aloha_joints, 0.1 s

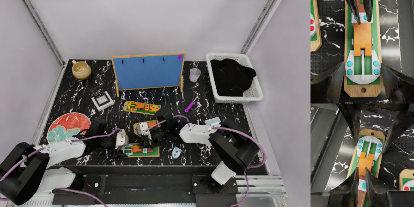R joints 45 95 40 11 -54 -37, 161 29 69, -26 87 -42, 96 29 0, 8. L joints -27 74 18 3 48 45, 160 99 28, 2 -84 -54, -100 -1 -2, 61. Camera -124 -21 889, 54 -2 -84, 0 -100 2
[-0.478, 1.295, 0.308, 0.058, 0.835, 0.790, 0.73, 0.780, 1.660, 0.697, 0.192, -0.936, -0.647, 0.10]

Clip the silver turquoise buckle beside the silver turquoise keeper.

[-0.478, 1.295, 0.308, 0.058, 0.835, 0.790, 0.59, 0.779, 1.662, 0.700, 0.187, -0.937, -0.653, 0.10]
